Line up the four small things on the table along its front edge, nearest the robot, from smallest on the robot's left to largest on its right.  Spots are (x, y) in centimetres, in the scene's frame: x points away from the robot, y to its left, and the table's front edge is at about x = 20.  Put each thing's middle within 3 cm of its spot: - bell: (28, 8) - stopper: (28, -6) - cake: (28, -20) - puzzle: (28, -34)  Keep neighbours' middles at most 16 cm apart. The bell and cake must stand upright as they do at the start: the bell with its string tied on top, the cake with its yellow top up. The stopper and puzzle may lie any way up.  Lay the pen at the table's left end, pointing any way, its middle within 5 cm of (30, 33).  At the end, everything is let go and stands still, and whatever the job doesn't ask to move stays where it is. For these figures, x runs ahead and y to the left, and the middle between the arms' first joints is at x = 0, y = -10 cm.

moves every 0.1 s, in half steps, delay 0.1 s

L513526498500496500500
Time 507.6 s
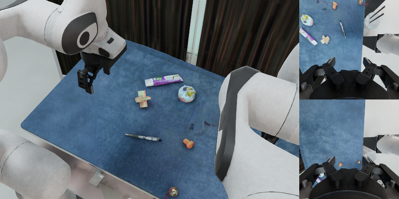C552 R573665337500600500453500412085e519583231 L462668394497600498453497412085e411581290

L525550496500494500500
L536570496500492500460
L534568496501490497460
L532562497501490497460
L521540496501494497467
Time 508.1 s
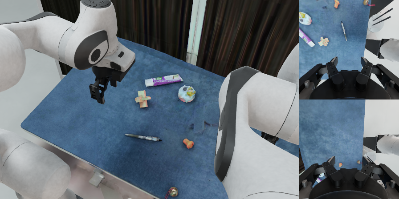C552 R573665337500600500453500412085e519583231 L468683393497600498460498409062e415578296

L523542497500496500477
L526550498502492499486
L533570495500490500500
L525550496499494498500
L524540499499494498500
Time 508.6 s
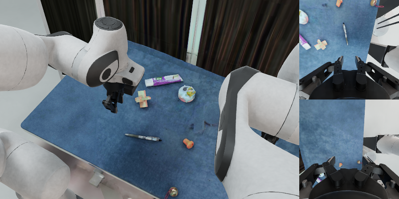C552 R573665337500600500453500412085e519583231 L475697392498600498465498406038e420575306

L528548497501492497500
L535570494502492499500
L525550496502494499500
L522540500502494499500
L526548498500492500500
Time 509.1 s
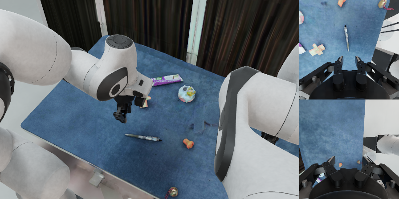C552 R573665337500600500453500412085e519583231 L481708391499600500471499404038e428574318

L533570495499490498500
L524550499500494500500
L521540503502494499500
L522540500502492499500
L525554496500494500500
